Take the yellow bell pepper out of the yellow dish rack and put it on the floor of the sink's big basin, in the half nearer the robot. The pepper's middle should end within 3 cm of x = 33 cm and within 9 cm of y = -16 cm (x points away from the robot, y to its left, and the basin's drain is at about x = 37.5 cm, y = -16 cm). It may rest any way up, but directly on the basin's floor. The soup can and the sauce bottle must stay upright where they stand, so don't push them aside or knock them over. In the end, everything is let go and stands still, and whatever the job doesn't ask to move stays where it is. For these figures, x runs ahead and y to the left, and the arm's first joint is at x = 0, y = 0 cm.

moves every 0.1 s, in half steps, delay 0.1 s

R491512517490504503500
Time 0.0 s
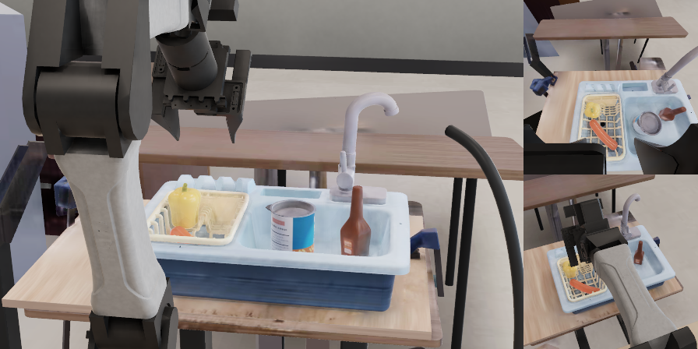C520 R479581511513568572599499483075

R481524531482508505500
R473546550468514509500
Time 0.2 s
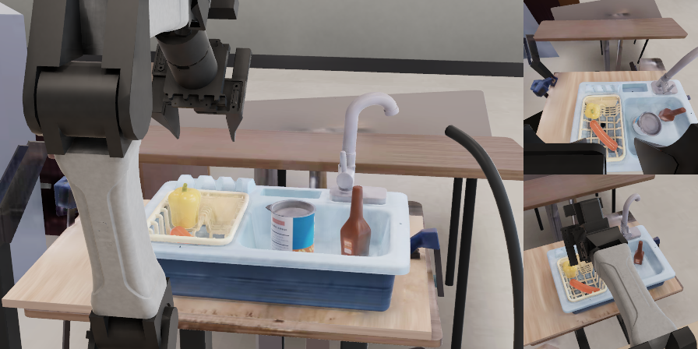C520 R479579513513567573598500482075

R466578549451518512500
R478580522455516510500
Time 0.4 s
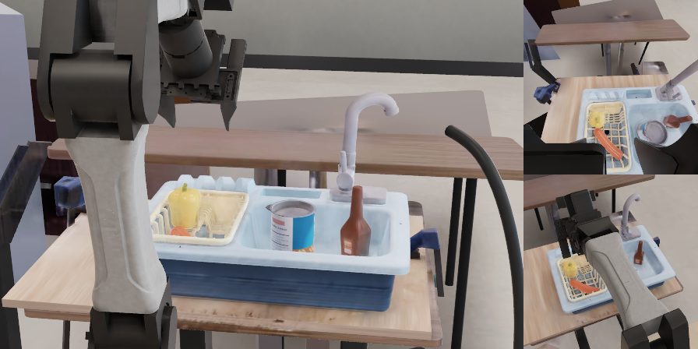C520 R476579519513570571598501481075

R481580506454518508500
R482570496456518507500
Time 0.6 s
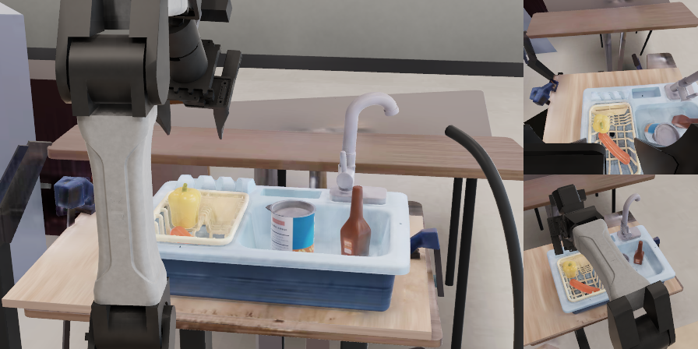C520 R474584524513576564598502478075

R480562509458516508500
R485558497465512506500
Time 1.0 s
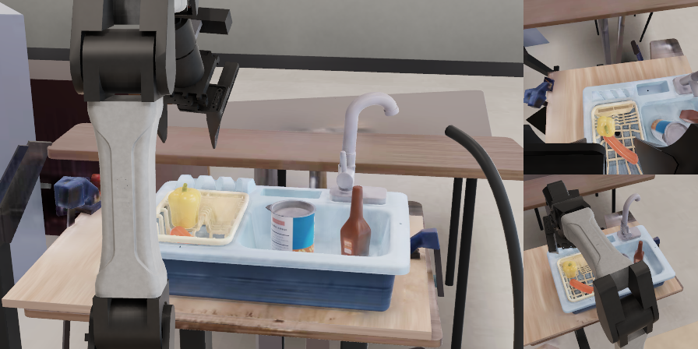C520 R472588529513583555596503473075

R488554491467508503500
R488554491470508503500
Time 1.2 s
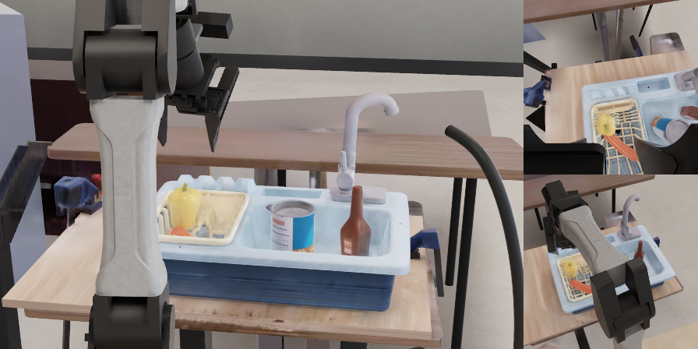C520 R471590530513585551596503471075

R488554484471506502500
R490550483471506502500
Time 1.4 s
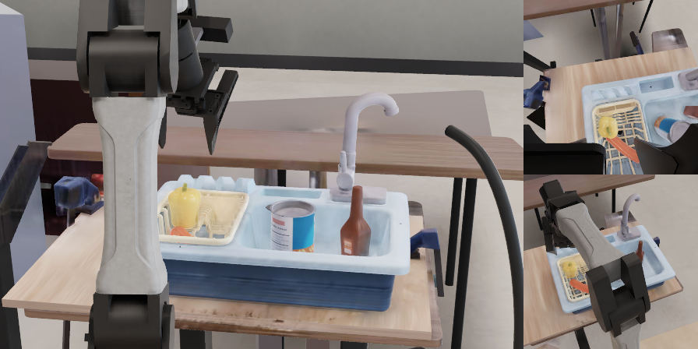C520 R471591531513586549595503469075

R491548484473506501500
R490548487473506501500
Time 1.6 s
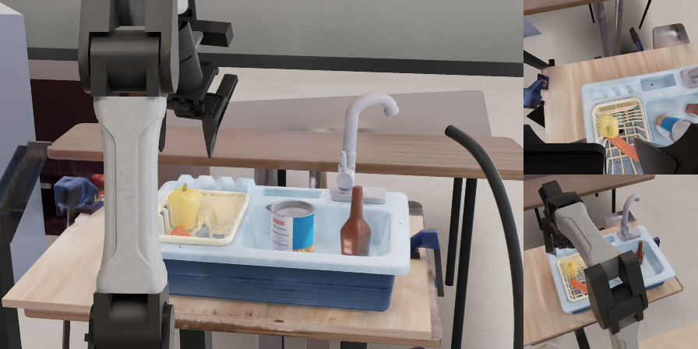C520 R470592531513588547595503468075

R490550483473506501500
R494546481475504500500
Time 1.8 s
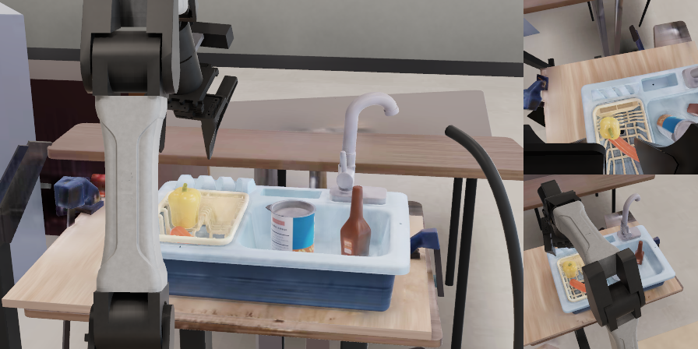C520 R470593532513588545595503467075

R494540478477502499500
R496536477478502498500
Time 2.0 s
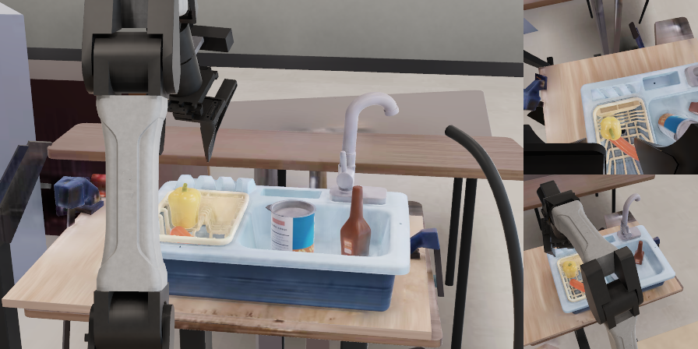C520 R470594532513589543594503467075

R495534480481502499500
R495536480481502499500
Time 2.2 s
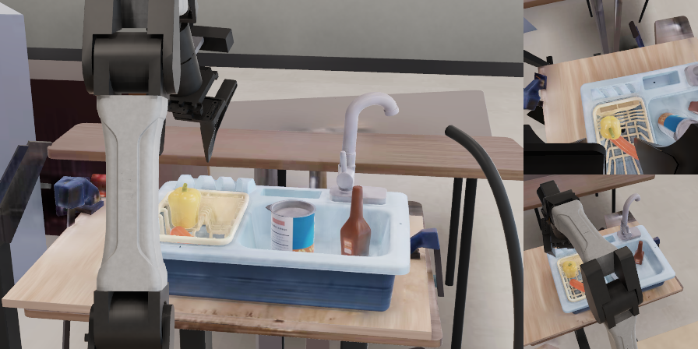C520 R469594532513590542594502467075

R496534481483502498500
R498522485488500500500
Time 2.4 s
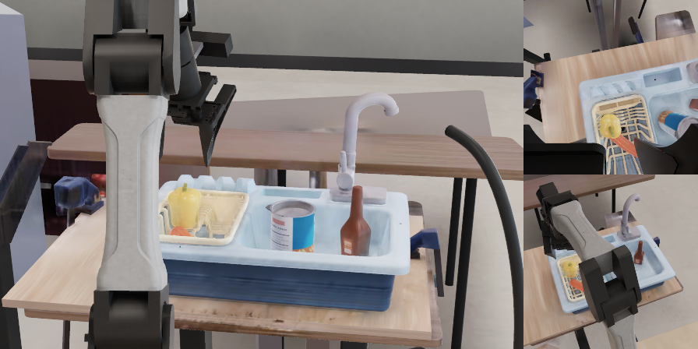C520 R469597531513591539594501466075

R500510491
R502502496
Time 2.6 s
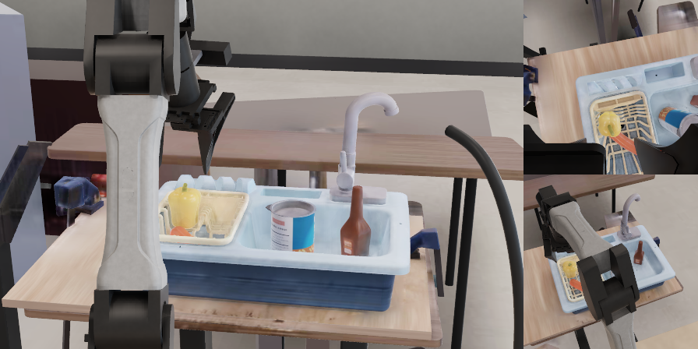C520 R469598530513593536594500466075

hold
hold
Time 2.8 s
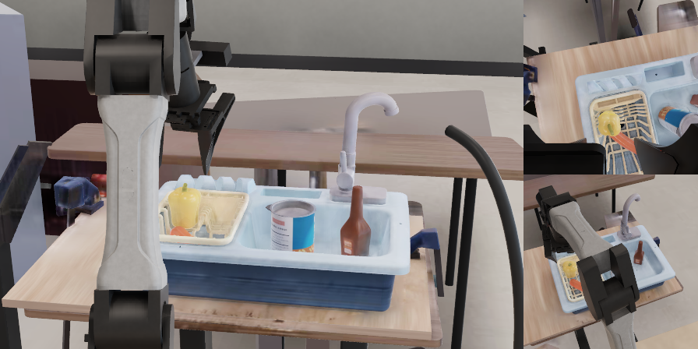C520 R469598529513593535594499466075

R503516505
R502532512
R502532512
R503540517
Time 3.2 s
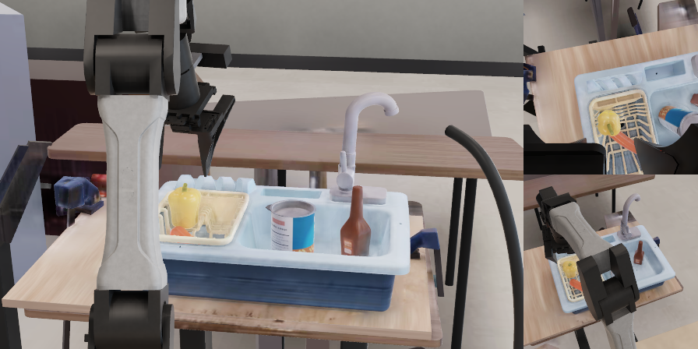C520 R469600529513593534594499466075

R503540521
R504540523
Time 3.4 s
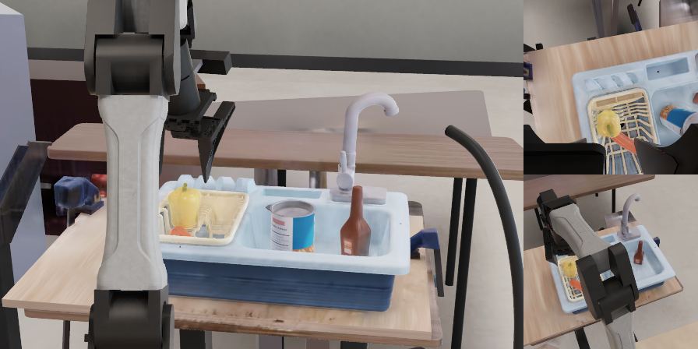C520 R469602529513593533594499466075

R504530523506500499500
R504526523506500499500
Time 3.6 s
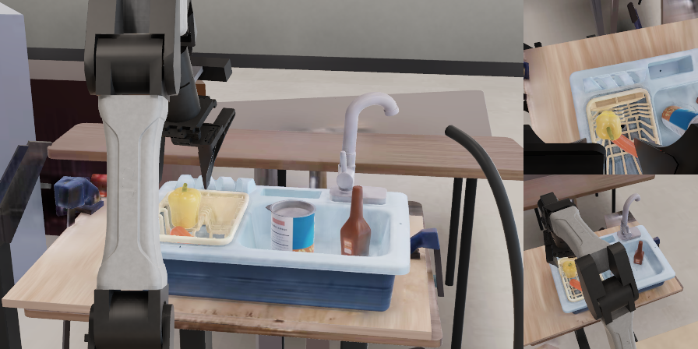C520 R469605529513594532594498466075

R504524523507500501500
R503528521507500501500
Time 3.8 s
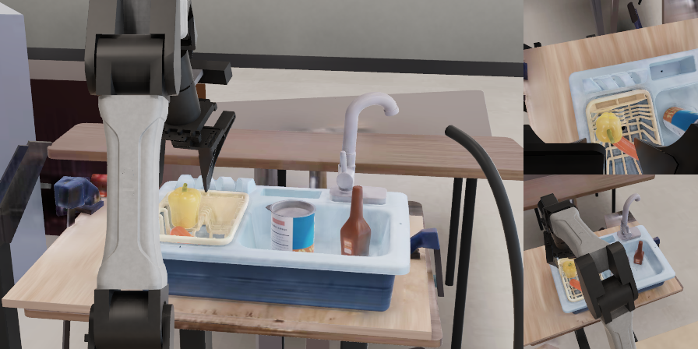C520 R469606530513593533594499466075

R503528517
R503528517
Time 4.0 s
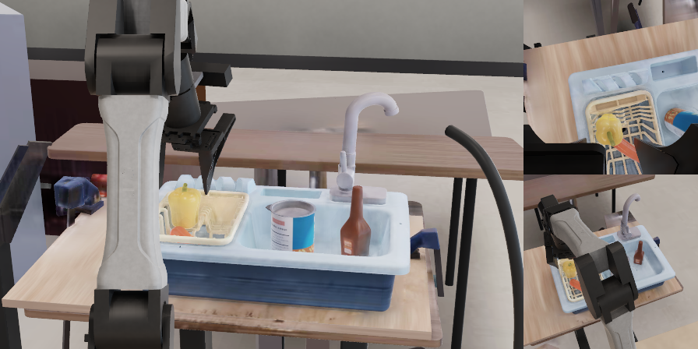C520 R469607530513593533594499466075

R504526519
R504520519506500499500
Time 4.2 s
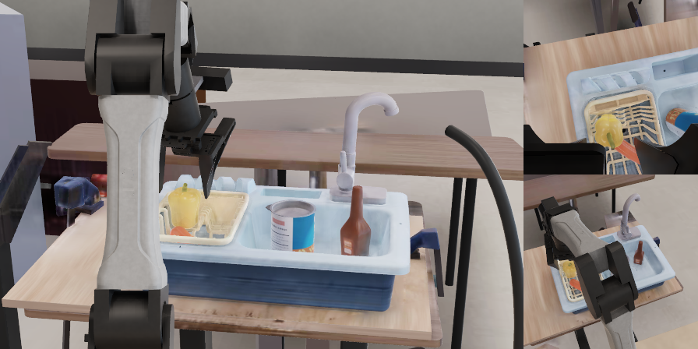C520 R469608529513593533594498466075

R504516519
R503514517504500500495
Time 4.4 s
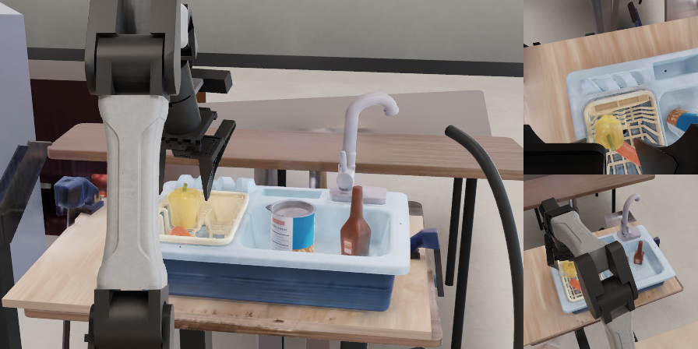C520 R469609530513593533594499466075

R503512514504500500495
R503512514504500500492
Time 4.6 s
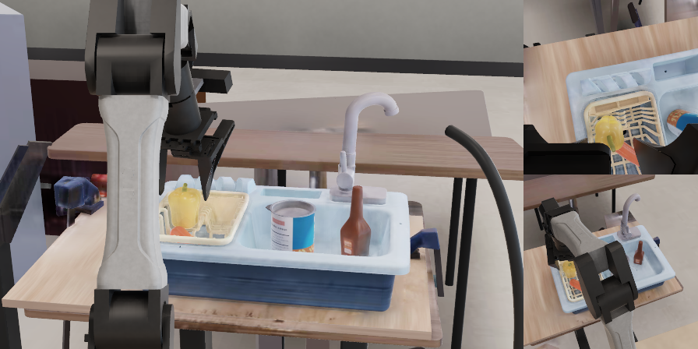C520 R469609530513593533594498466069

R503512514504500500492
R502510512504500500492
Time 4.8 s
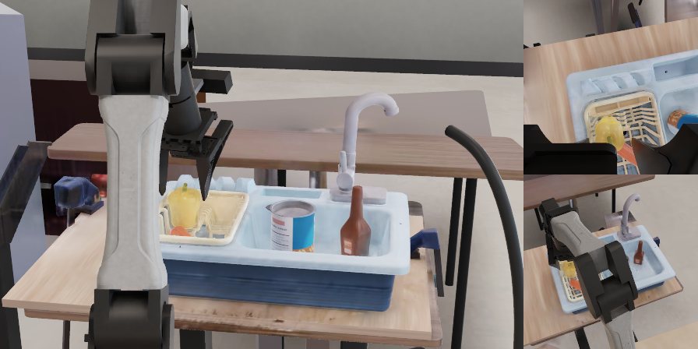C520 R469609530513593534594499466062

R502508508503500501492
R500504504502500499492
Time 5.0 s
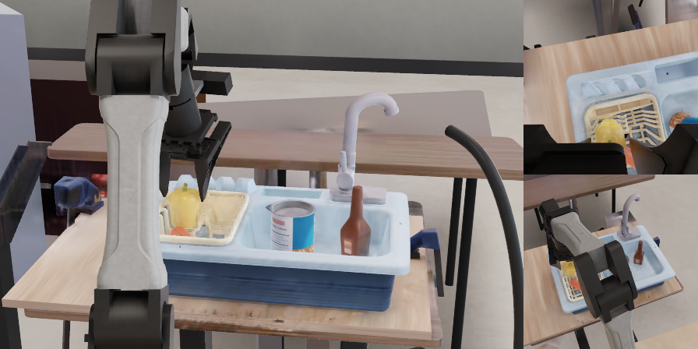C520 R469610531514593535594499466054

R501500502502500499492
R500500500500500500492
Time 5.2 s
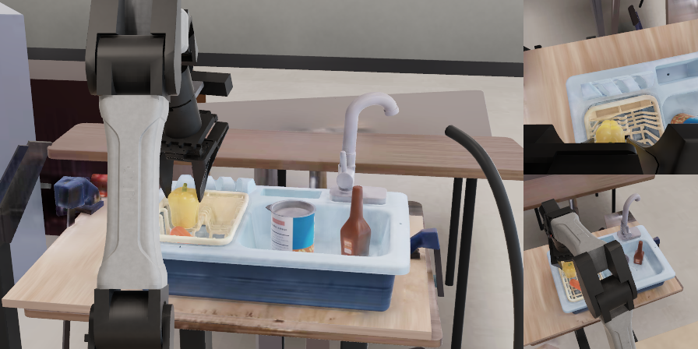C520 R469610532514592536594499466045

R502500499500500500492
R501500497500500500492
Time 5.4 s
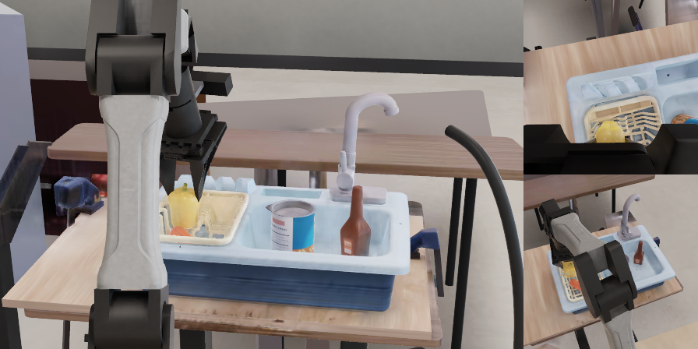C520 R469610532514592536594499466042

R499500498500500500495
R499500498500500500492
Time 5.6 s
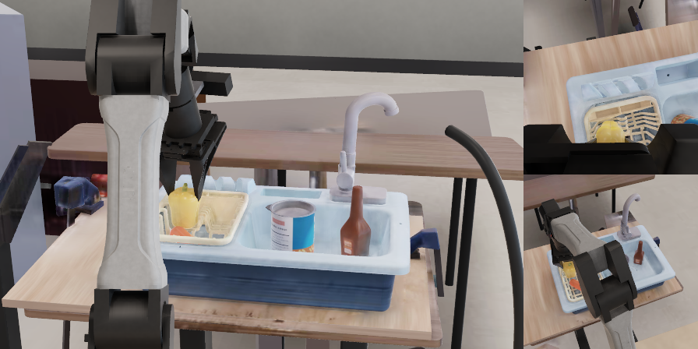C520 R469611532514592536594499466041

R499500498498500501495
R501500497498500501495
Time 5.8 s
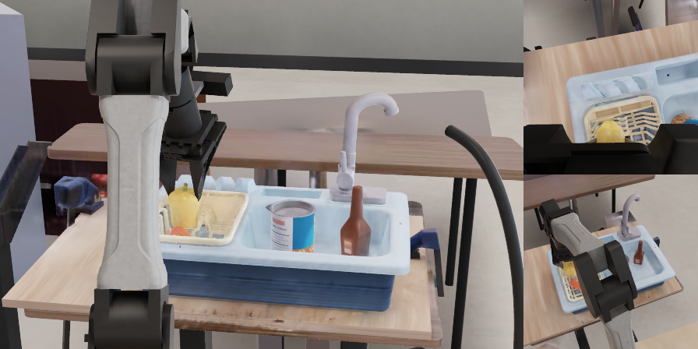C520 R469611532514592536594499466040

R499500498500500500506
hold
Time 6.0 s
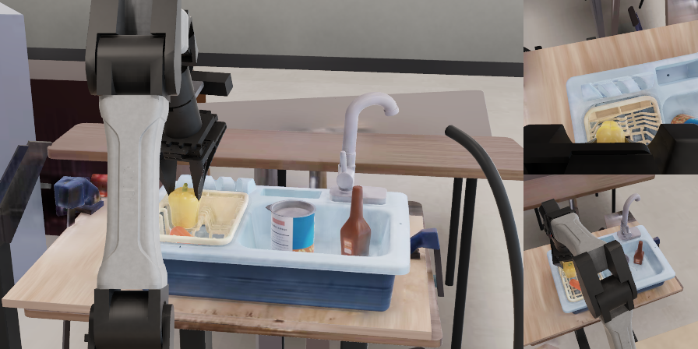C520 R469611532514592536594499466040

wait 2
R501476497
R501454497
R504428495
R507408496
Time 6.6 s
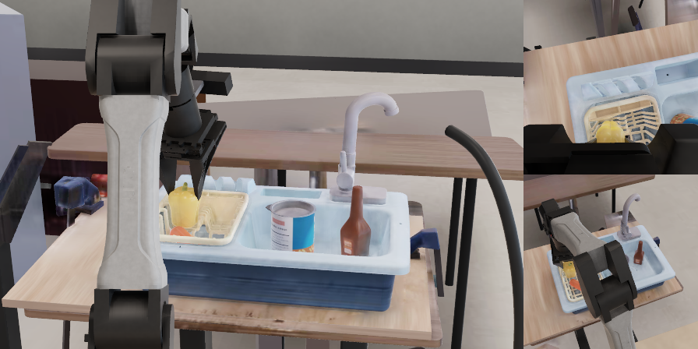C520 R469609532514593535594499466040

R509412492
R515430482
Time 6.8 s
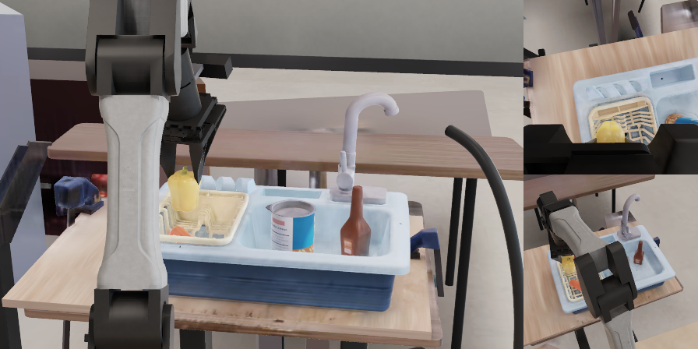C520 R469602533514592538594500466040

R514458476491500500500
R512472477491498500500
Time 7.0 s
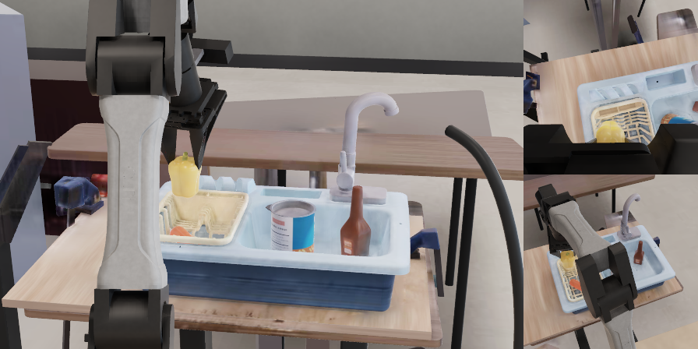C520 R470598533514591538594500465040

R505480484494498501500
R503484489
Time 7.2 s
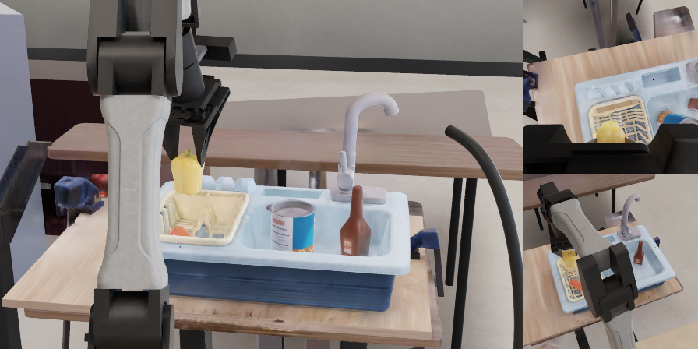C520 R471597532514592537594499465040

R502484492
R502484495
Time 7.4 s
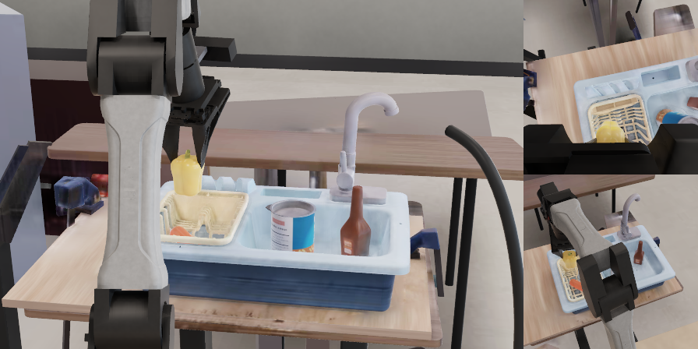C520 R471597531514592535594499465040

R502486496
R502492499
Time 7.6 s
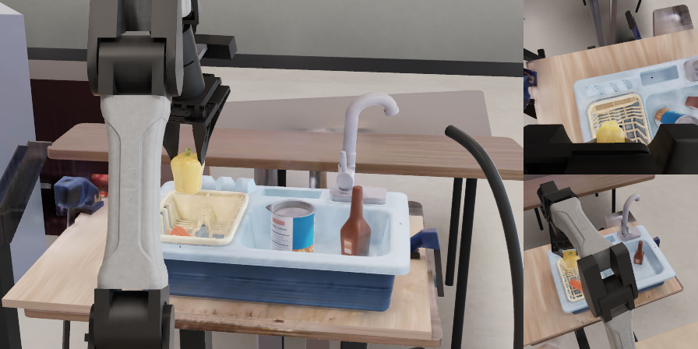C520 R471596531514592535594499465040

hold
hold
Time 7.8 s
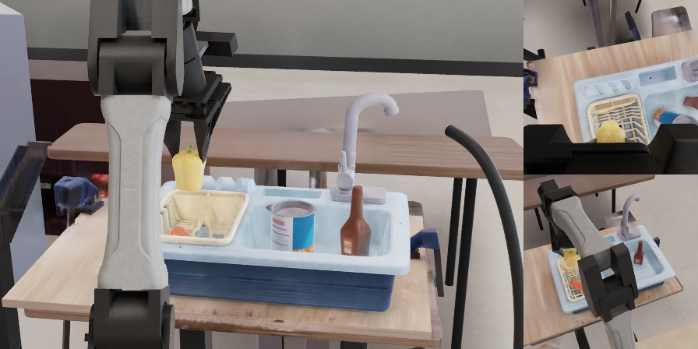C520 R471595531514592535594499465040

hold
hold
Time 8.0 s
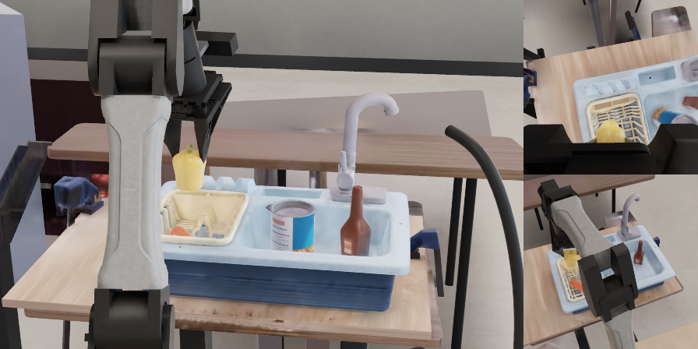C520 R471595531514593535594498466040

hold
hold
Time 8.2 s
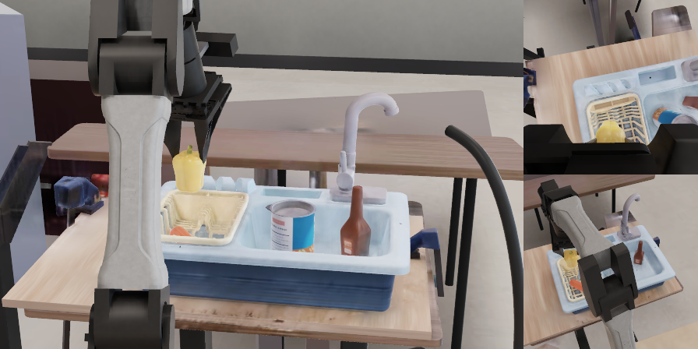C520 R471595531514593535594498466040

hold
R517496486503492501500
R538492469503486501500
R558488453502478499500
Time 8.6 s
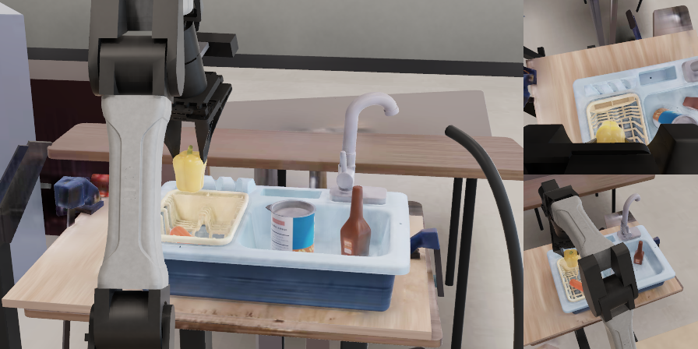C520 R472596530513593534594498467040

R571474446506474499500
R566458454513470499500
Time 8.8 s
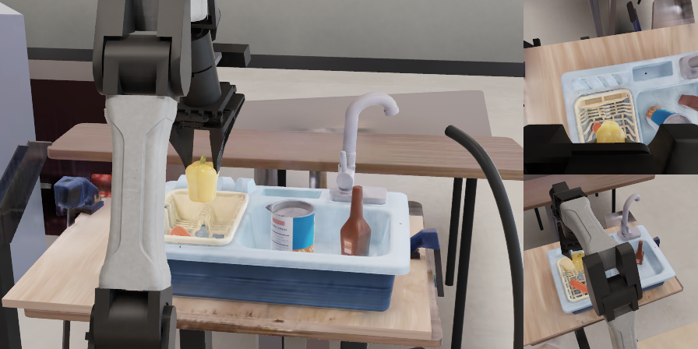C520 R478598526512595530595498470040

R563454457515468498500
R563458457513466499500
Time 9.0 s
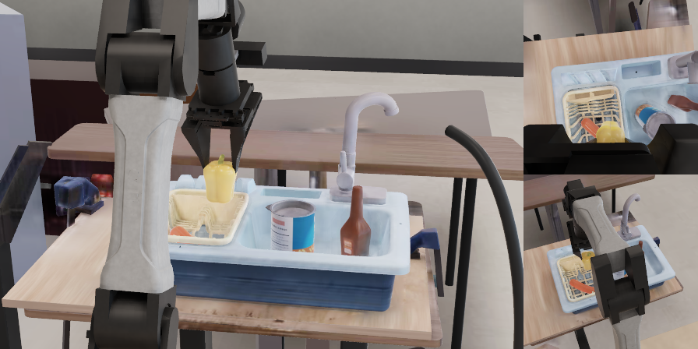C520 R485596522509594532597499475040

R565466456511464499500
R546476463506470499500
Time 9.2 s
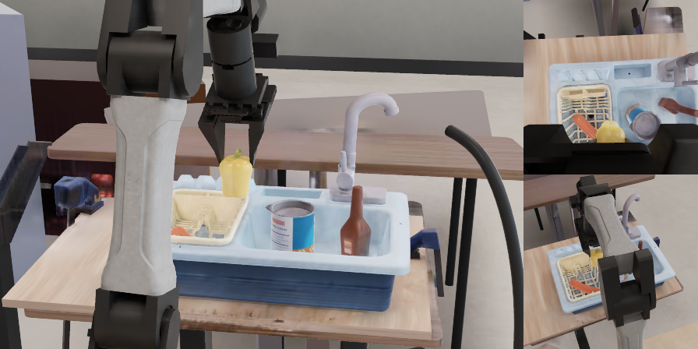C520 R491593519507593535598499481040

R545480458504470500500
R545480454504468500500
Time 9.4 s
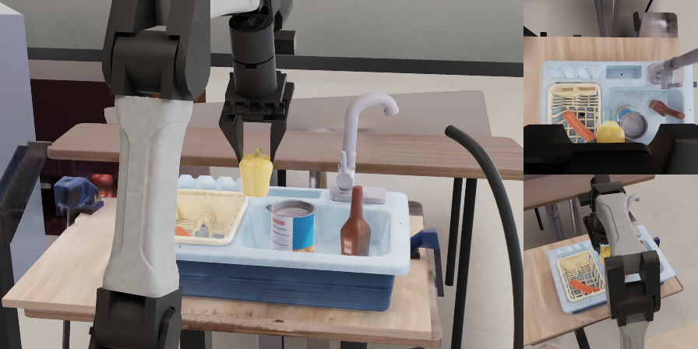C520 R498592517505593536599499488040

R554476449504466500500
R546474455503472498500
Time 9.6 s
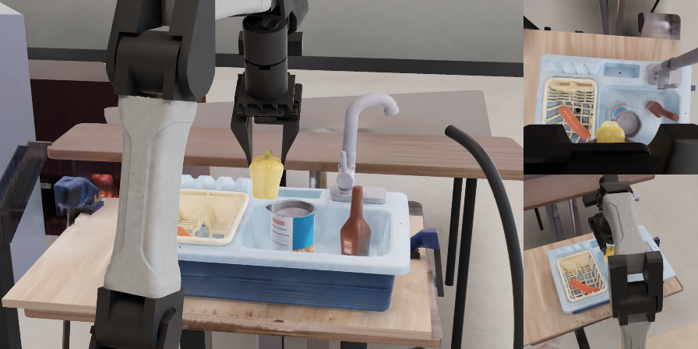C520 R501593515502593536600500493040

R545480458503470498500
R549482465506468499500
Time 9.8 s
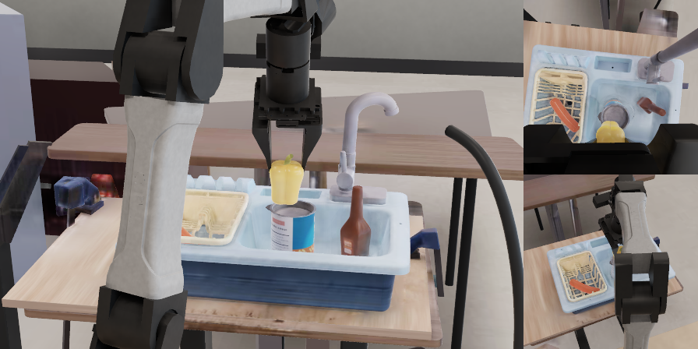C520 R507593511500594535600501498040

R561490465506466499500
R550494471506474499500
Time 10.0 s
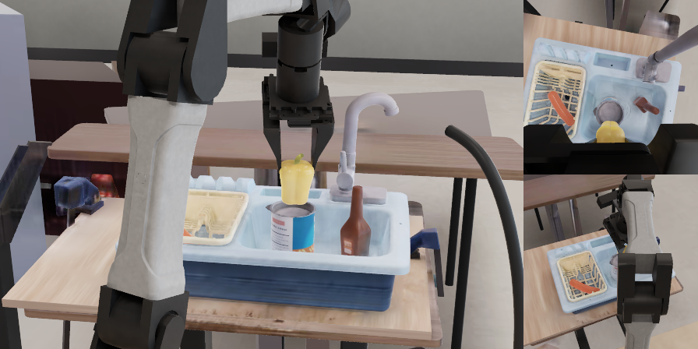C520 R511591508497593537600501505040

R544522477502476499500
R538544483501478502500
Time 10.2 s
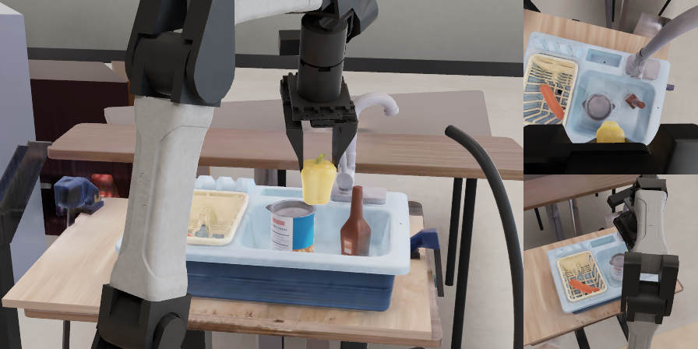C520 R518591505497592538600500509040

R543562483499478503500
R533556486499486503500
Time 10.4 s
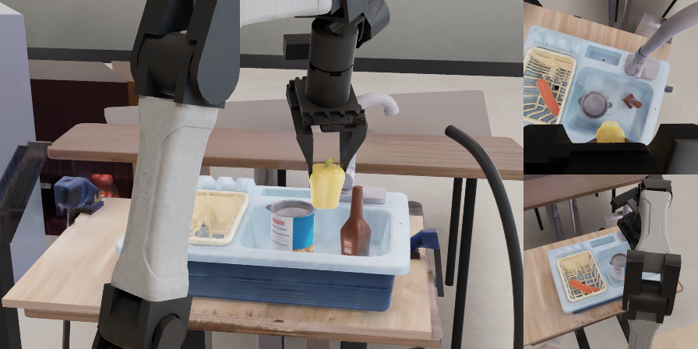C520 R520593504494592538599500514040

R527568491500490500500
R518570504503492498500
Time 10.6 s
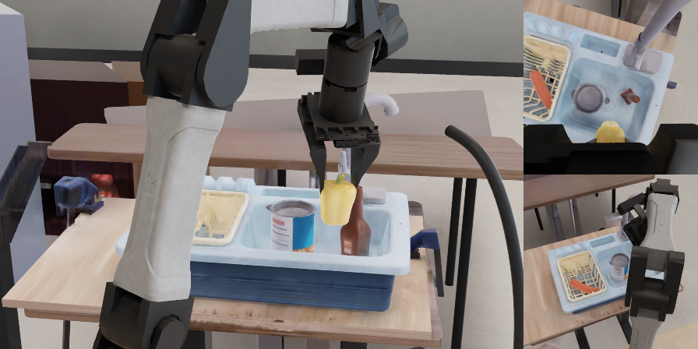C520 R524597501492593536599502516040

R516572507505494497500
R514552513507496496500
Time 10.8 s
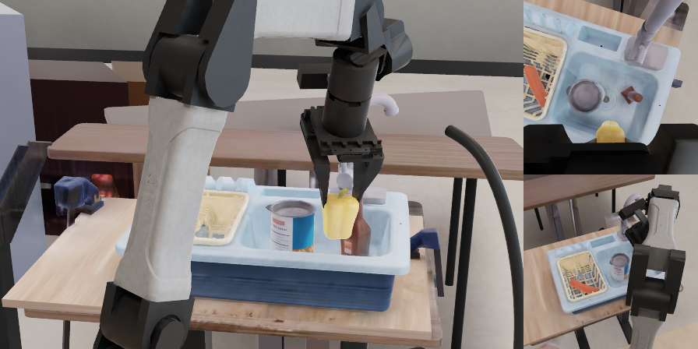C520 R524602500490593535598503518040

R517544513508498493500
R517540513508498493500
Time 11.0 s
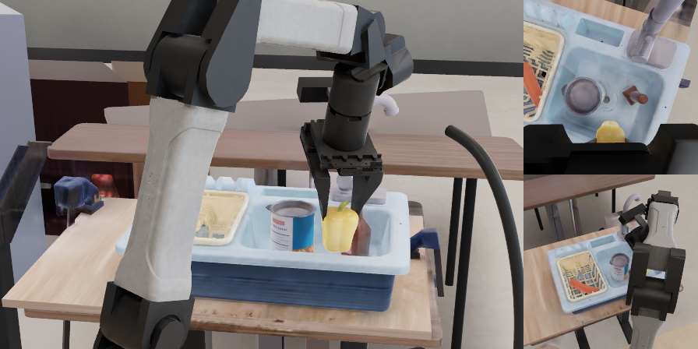C520 R525606501490593535598503519040

R510544510506498494500
R508540507
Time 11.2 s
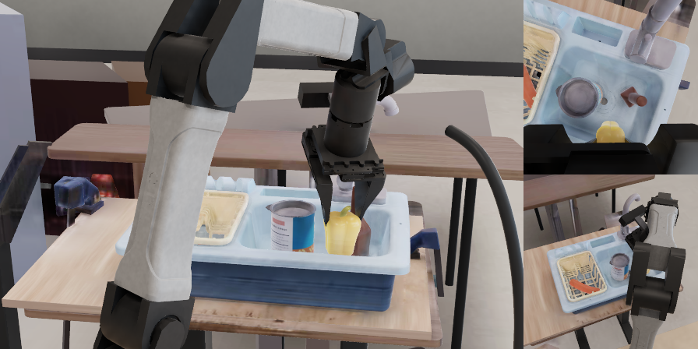C520 R525608501491593536598502519040

R508536507
R508532507
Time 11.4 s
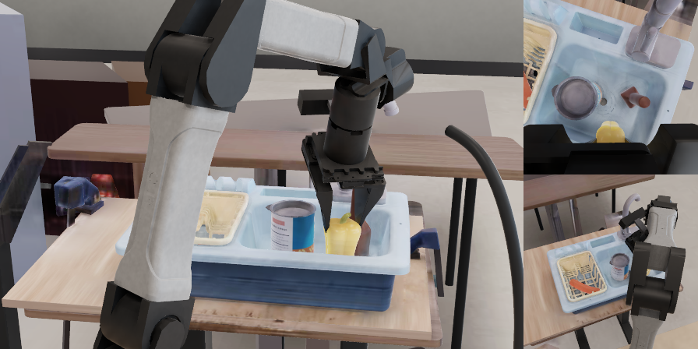C520 R525610501491593536598502520040

R507532505
R505534504
